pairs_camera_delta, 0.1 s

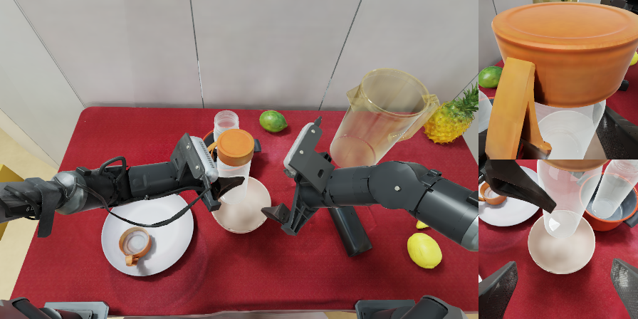R 77 61 536, -58 12 81, 50 -73 47, 90. L -16 17 572, 84 -12 52, 43 73 -53, 63. Camera 702, 2 -53 -85

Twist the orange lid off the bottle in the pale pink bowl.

R: rotation rx=-0.1 ry=+0.0 rz=+0.0 grip=+1 | L: position x=+13 y=+8 z=-9 rotation rx=+1.8 ry=+5.7 rz=+4.7 grip=-11
